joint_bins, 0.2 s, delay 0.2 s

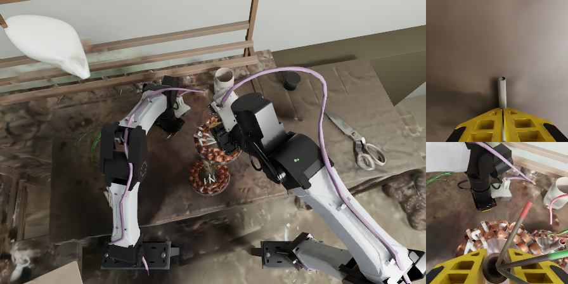R joints 39 78 87 -49 0 0, 296 -11 326, 60 48 -64, 63 -78 0, 16. L joints -11 133 104 -62 0 22, 431 165 12, -2 1 -100, -55 -83 0, 1. Camera 19 3 867, 39 0 -92, 0 -100 -1

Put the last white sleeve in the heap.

128 127 127 129 127 128 0 127 125 132 124 126 128 0
